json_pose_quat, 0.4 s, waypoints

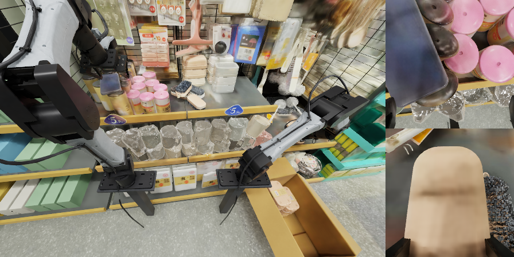R 293 -659 -136, 70 2 -71, 9 -99 7, 51. L 271 268 220, 47 -2 -88, 0 -100 2, 98. Camera -246 -2 469, 69 -4 -72, -4 -100 2
{"right": {"position": [0.293, -0.659, -0.136], "rotation": [0.014, 0.924, 0.056, 0.378], "gripper": 0.051}, "left": {"position": [0.271, 0.268, 0.220], "rotation": [0.011, 0.970, 0.000, 0.241], "gripper": 0.098}}

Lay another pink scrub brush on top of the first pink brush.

{"right": {"position": [0.306, -0.690, -0.136], "rotation": [0.013, 0.921, 0.061, 0.384], "gripper": 0.011}}
